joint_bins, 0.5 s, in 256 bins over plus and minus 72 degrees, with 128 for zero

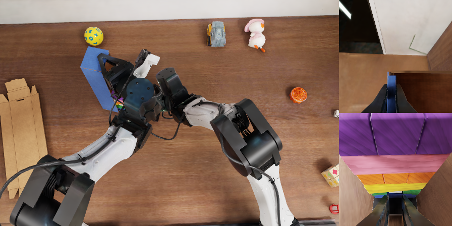R joints 33 132 78 14 -33 -27, 412 130 27, 22 81 -54, 97 -26 1, 16. L joints -31 98 52 50 -70 93, 427 180 273, 77 63 1, 1 0 -100, 8. Camera 33 30 896, 37 -1 -93, -3 -100 0

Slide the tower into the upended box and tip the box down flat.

130 131 133 127 129 129 41 128 128 128 128 128 128 0
